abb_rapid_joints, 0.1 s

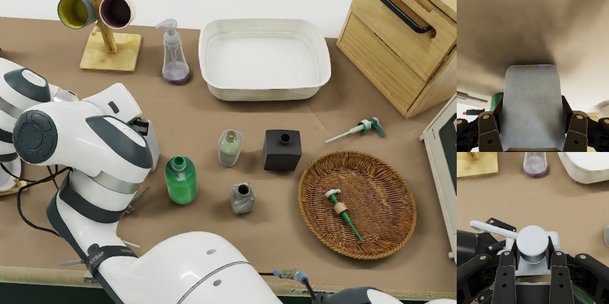R joints 105 45 -63 -87 4 129 66, 471 209 175, 64 -10 -77, -16 -99 0, 33. L joints -13 9 11 -131 -57 112 -43, 471 223 44, -12 -76 -63, 99 -16 0, 62. Camera -3 1 851, 52 -1 -86, 4 -100 4
T_ROB_R: MoveAbsJ [105.4,44.5,-62.7,-86.7,3.8,128.5,66.0], vmax, fine, tool0;
T_ROB_R: g_MoveTo 32.7;
T_ROB_L: MoveAbsJ [-12.9,8.8,11.4,-131.3,-57.1,111.8,-43.1], vmax, fine, tool0;
T_ROB_L: g_MoveTo 61.6;

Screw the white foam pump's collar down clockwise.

T_ROB_R: MoveAbsJ [105.4,44.5,-62.6,-86.6,3.8,128.5,66.0], vmax, fine, tool0;
T_ROB_R: g_MoveTo 5.3;
T_ROB_L: g_MoveTo 22.1;
